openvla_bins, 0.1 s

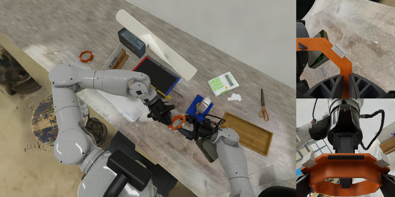R 156 126 813, -94 -34 -3, 19 -58 79, 74. L 109 128 827, 55 73 42, -82 36 45, 13. Camera 954, 0 -34 -94

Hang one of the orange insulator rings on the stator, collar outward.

128 128 128 128 128 128 93 128 128 128 128 128 128 86
